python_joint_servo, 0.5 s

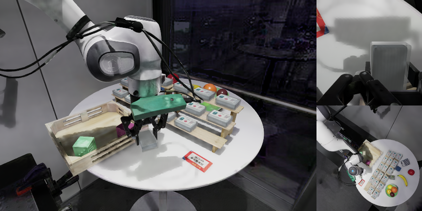R joints -7 6 -10 -138 4 144 -87, 471 -142 86, 0 1 -100, -93 37 1, 52. Camera 200 -490 453, 60 64 -49, 73 -69 -1
arm.servo_j([-0.128, 0.101, -0.169, -2.410, 0.070, 2.515, -1.511])
arm.gripper.move(0.052)

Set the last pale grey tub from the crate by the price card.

arm.servo_j([-0.196, 0.274, -0.162, -2.338, 0.140, 2.610, -1.770])
arm.gripper.move(0.013)
